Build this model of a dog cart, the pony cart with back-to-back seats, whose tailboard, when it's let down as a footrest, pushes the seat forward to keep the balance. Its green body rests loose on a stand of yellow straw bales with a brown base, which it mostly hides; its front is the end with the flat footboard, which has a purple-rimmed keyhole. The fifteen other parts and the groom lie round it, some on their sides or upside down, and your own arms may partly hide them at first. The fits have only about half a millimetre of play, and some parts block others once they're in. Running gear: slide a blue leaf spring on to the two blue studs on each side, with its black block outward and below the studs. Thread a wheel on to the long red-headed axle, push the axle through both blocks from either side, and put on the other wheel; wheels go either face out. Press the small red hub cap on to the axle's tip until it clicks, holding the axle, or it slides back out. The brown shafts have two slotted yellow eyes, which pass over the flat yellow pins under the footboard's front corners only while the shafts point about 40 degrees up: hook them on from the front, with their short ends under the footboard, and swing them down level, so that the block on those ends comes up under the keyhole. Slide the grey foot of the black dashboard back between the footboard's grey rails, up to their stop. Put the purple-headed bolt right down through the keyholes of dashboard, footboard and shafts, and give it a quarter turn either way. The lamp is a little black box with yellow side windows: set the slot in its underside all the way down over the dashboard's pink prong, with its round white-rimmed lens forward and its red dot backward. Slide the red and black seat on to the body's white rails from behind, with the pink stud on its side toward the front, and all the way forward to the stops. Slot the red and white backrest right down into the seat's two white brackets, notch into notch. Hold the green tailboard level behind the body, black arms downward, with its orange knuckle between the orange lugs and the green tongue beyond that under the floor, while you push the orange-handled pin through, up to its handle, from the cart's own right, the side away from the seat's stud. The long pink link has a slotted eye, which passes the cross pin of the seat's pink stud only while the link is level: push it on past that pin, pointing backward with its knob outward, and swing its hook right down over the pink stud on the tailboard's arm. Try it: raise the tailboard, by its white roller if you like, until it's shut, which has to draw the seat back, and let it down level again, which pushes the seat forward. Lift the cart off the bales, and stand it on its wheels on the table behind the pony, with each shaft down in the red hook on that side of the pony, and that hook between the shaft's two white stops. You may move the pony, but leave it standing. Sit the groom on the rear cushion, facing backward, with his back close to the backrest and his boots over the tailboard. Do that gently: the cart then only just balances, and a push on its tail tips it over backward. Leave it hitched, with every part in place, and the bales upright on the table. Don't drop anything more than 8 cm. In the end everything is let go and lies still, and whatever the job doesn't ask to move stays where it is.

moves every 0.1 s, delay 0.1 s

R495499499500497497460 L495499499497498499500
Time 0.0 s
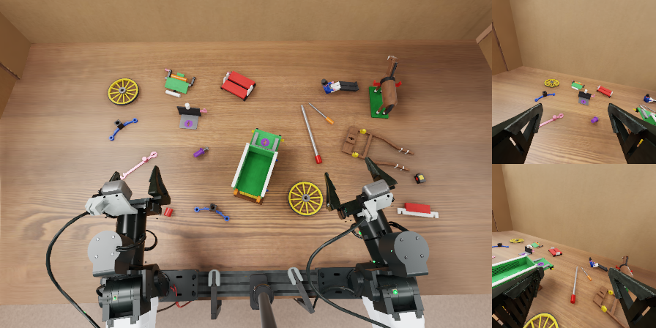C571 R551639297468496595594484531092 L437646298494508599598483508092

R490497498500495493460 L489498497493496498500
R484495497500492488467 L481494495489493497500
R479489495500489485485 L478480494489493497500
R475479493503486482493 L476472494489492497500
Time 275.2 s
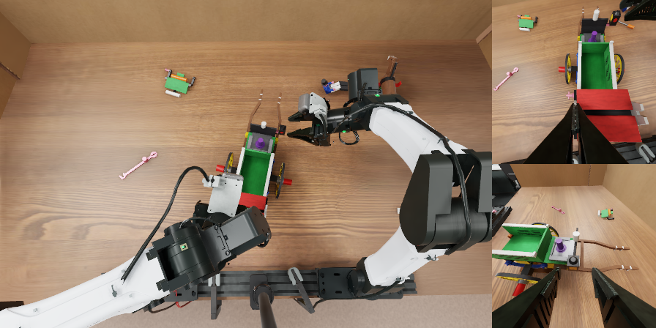C571 R525659329414550511513500599046 L487653281509578561598504481004

L498503491508498495497
L500505496509496495498
L501508496509496495497
L501504499508496496497
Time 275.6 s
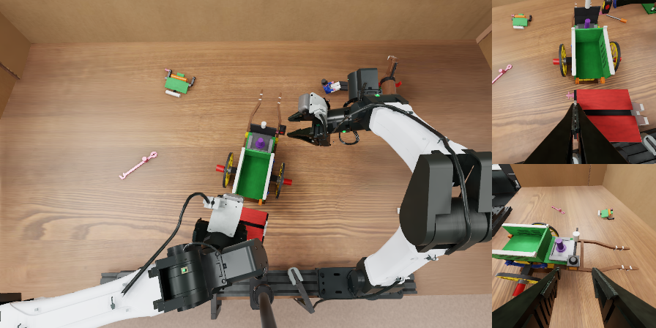C571 R525659329414550511513500599046 L488659275513575565597503478004

L500497508507494496497
L500493514506494497498
L499492515505495498497
L497493516504495499497
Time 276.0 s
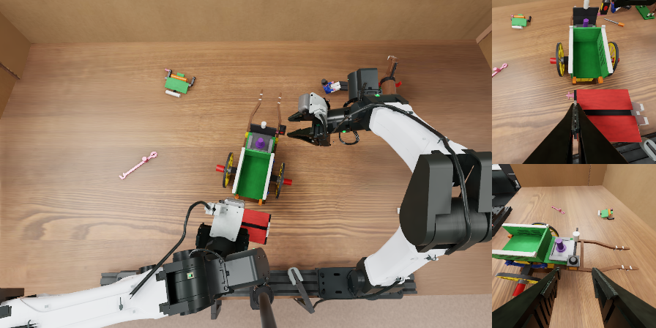C571 R525659329414550511513500599046 L489660275514572567598500480004

L497493516504496500498
L497494515503496501497
L497494514503497502497
L498493510503498501497
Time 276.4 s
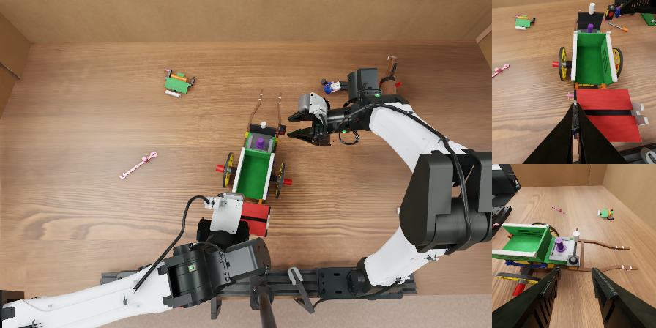C571 R525659329414550511513500599046 L489660278512572569599499483004

L500492508
L500491506
L500492506
L499492506
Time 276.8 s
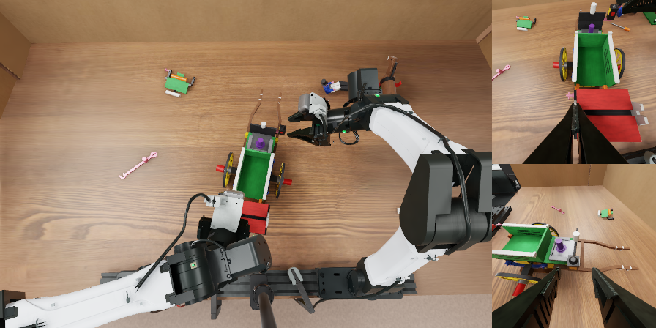C571 R525659329414550511513500599046 L489661279511572569599501484004

L499492506
L500492505
L500492504
L501492504
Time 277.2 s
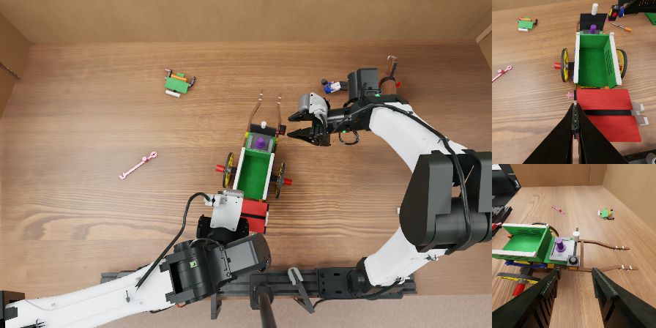C571 R525659329414550511513500599046 L488661279510571569599502484004

L502493503
L503493502
L503494501
L503495501
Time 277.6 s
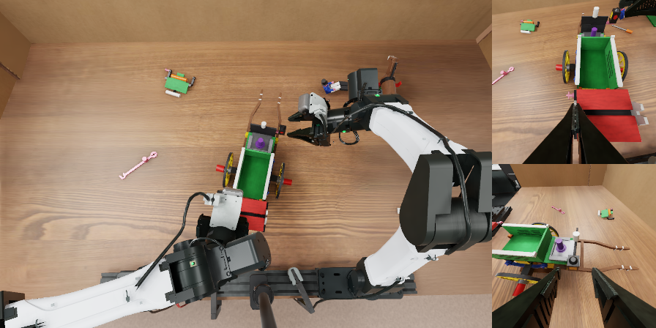C571 R525659329414550511513500599046 L488660280509571570599502485004

L502497500
L501498500
hold
hold
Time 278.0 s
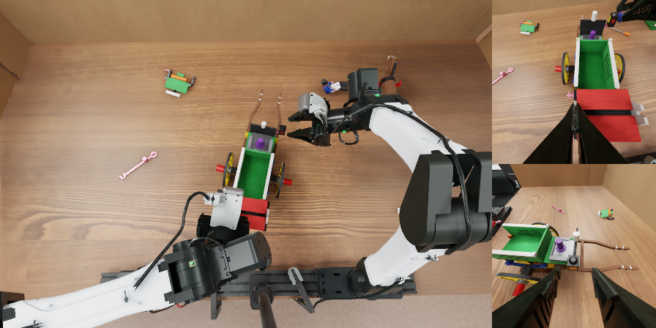C571 R525659329414550511513500599046 L489659280510570571599501485004

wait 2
L498500500499501500497
L497500501499503499497
L495501501499505499498
L494505499498506501497
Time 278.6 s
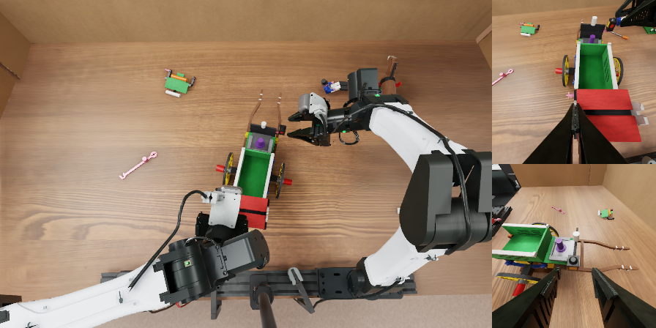C571 R525659329414550511513500599046 L488657281512569572599498485004

L493512496497506504497
L494517495496504506498
L494519494496503506497
L494519495496502505498
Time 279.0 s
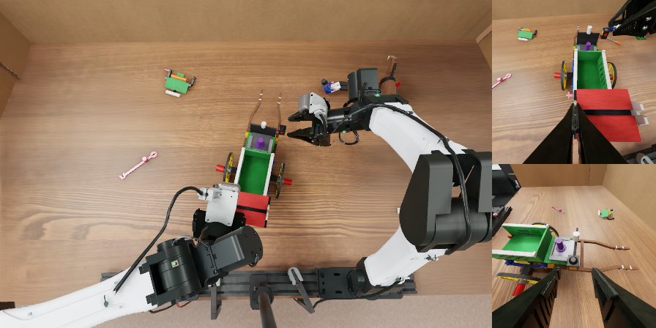C571 R525659329414550511513500599046 L488654282516567572598496481004

L494519495496502505497
L495515496497501504497
L498508497498501502497
L499504499
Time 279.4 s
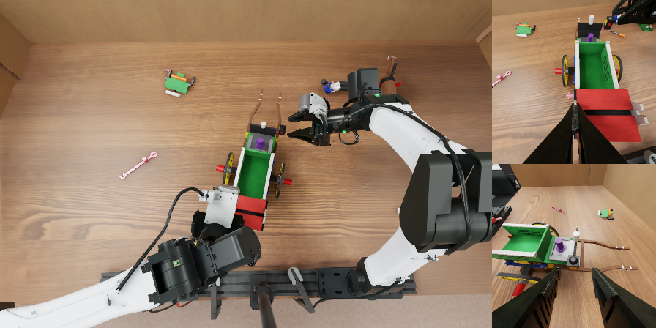C571 R525659329414550511513500599046 L487658281515570570598499480004

L499503499
L499502500
hold
hold
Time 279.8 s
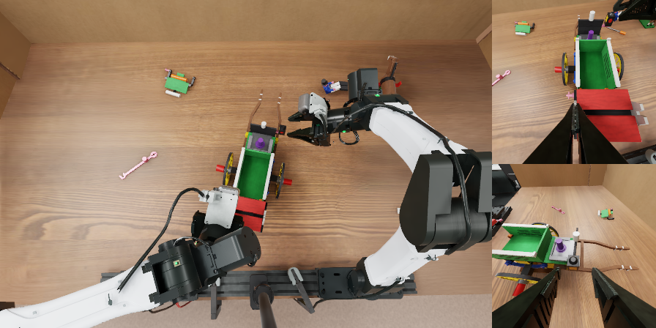C571 R525659329414550511513500599046 L487659281515571569598499480004

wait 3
L500500501
L500500503
L501500504
L501501503
L501501502
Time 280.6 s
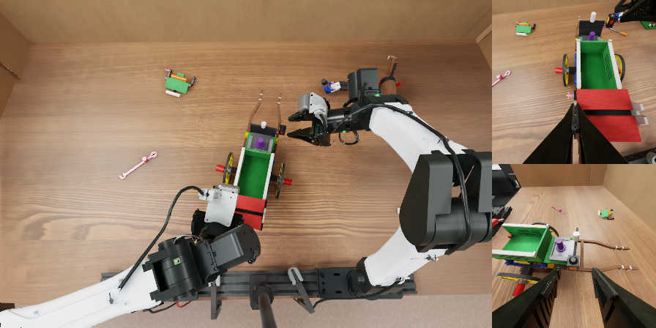C571 R525659329414550511513500599046 L487659282515570569598499480004

hold
hold
hold
hold
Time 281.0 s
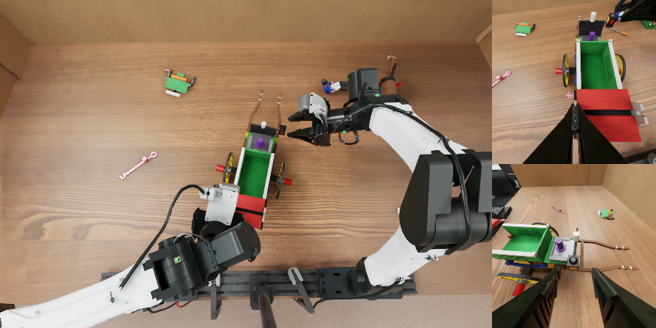C571 R525659329414550511513500599046 L487659282515571569598499480004

L500500501
hold
L500500502
L501500502
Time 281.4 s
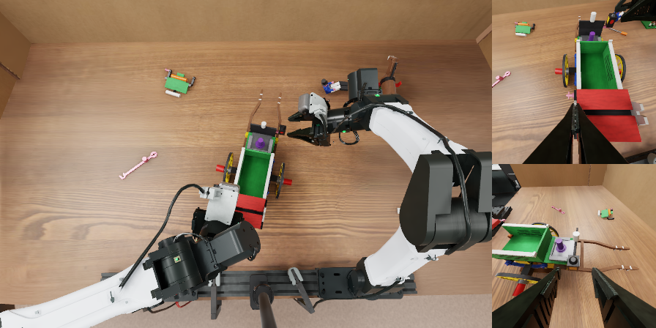C571 R525659329414550511513500599046 L487659282515571569598499480004

L501500503
L501500503
L501499503
L501499504
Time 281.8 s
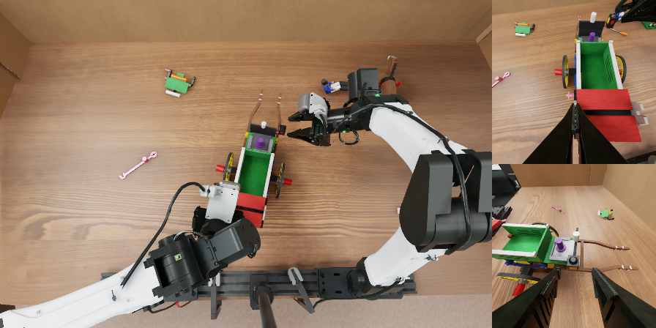C571 R525659329414550511513500599046 L487659283515571569598499480004

L501499505
L502498506
L502498506
L502498507
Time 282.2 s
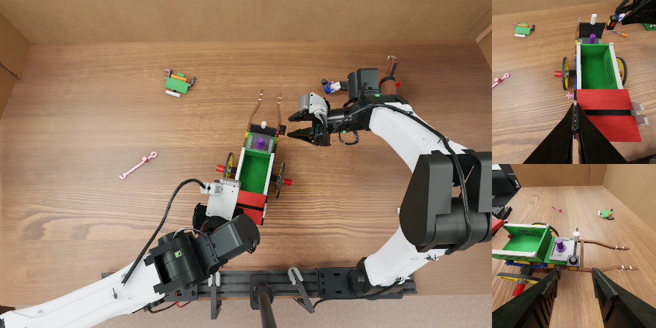C571 R525659329414550511513500599046 L487659285515571569598499480004

L502498505
L501498503
L501498501
L501498501
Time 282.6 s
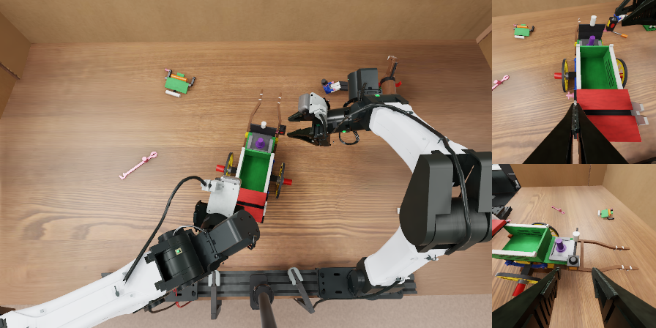C571 R525659329414550511513500599046 L488659286515570569598499479004

L501498501
L501498501
L501498501
L501497501
L501498501
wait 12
L501499503
L501499505
L502499510
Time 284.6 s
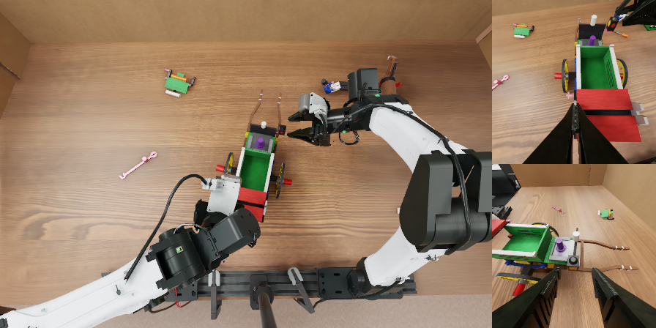C571 R525659329414550511513500599046 L488659287515571569598499479004

L503499514
L504499517
L504499517
L504499518
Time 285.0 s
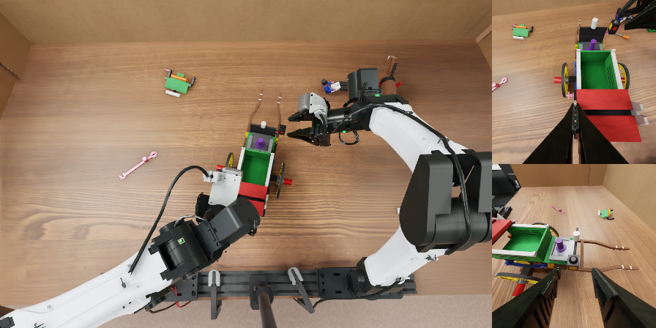C571 R525659329414550511513500599046 L489659291515571568598499480004

L504499518
L504499519
L505499519
L505499519
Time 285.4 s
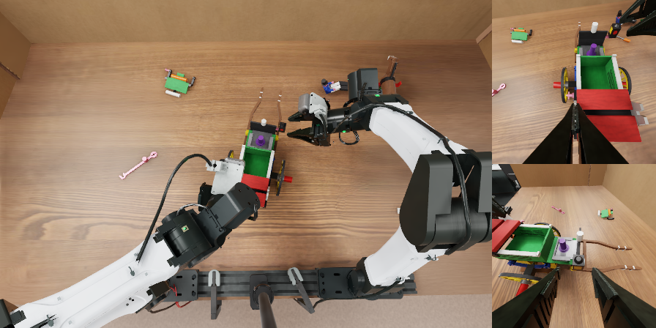C571 R525659329414550511513500599046 L489659295515572568598499479004

L505499519
L505499520
L504499520
L504499520
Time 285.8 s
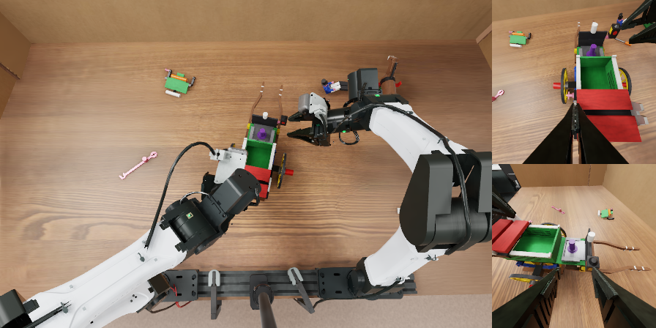C571 R525659329414550511513500599046 L491659301515572568598500479004

L504499519501499500498
L504499514
L503499513
L503499512
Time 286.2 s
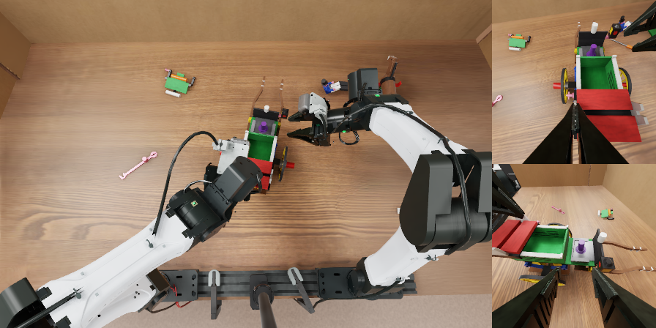C571 R525659329414550511513500599046 L492659306514572568598500480004

L503500513
L502500511
L502499511
L502499512
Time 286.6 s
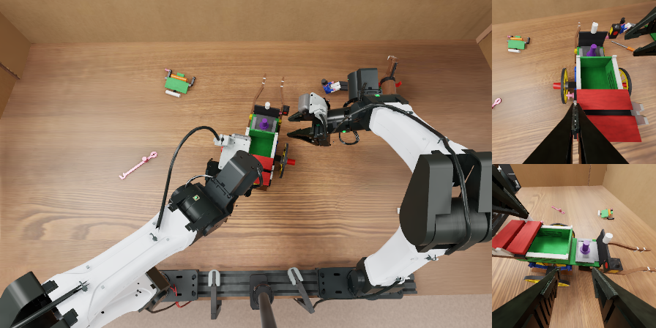C571 R525659329414550511513500599046 L493659308514572568598500479004

L502500511
L502500509
L501500506
L501500505
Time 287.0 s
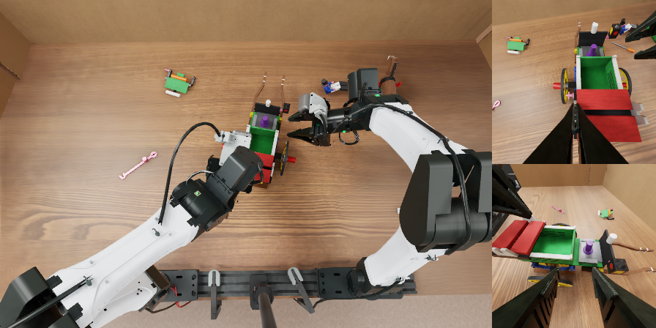C571 R525659329414550511513500599046 L493659310514572568598500479004

L501500505
L501500505
L500500504
hold
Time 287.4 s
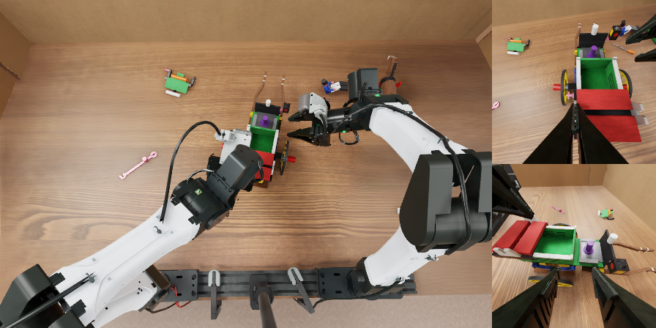C571 R525659329414550511513500599046 L493659311514571568598500480004

hold
hold
R496499501500498499460
R492499502500495498460
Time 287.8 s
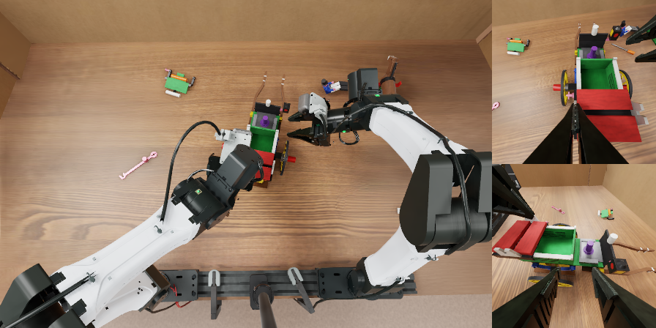C571 R525659329414550511513501599035 L493659311514571569598500480004

R490497507501493496476
R486497513503490495500
R484503514503489494500
R484509514503489494500
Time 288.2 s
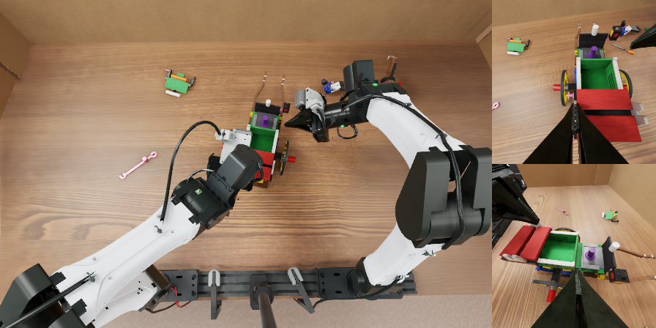C571 R522656330414552504506502600000 L493659311514571569598500480004

R483514511503493495500
R484518508502496497500
R488516505500498497500
R490518502498499498500
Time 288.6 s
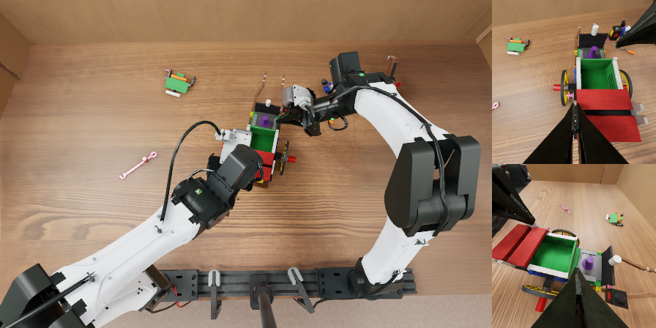C571 R517657332416554500499498600000 L493659311514571569598500480004

R491519502497500498500
R491520501496500498500
R491523498494501497500
R494523497493501497500
